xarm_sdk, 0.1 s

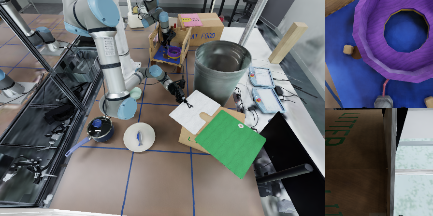R 533 -543 222, 54 -84 0, 0 0 100, 28. L 391 247 136, 12 14 -98, -63 -75 -19, 48. Camera 413 -1126 991, -3 57 -82, 100 5 0
right.set_servo_cartesian([533.2, -543.5, 222.2, 90.2, 0.1, 32.6])
right.set_gripper_position(272)
left.set_servo_cartesian([391.3, 247.5, 135.9, -169.1, 0.0, -40.3])
left.set_gripper_position(464)

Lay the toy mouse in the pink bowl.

right.set_servo_cartesian([533.2, -543.4, 222.4, 90.3, 0.0, 32.6])
right.set_gripper_position(268)
left.set_servo_cartesian([392.7, 249.6, 123.5, -169.0, 0.0, -40.3])
left.set_gripper_position(76)
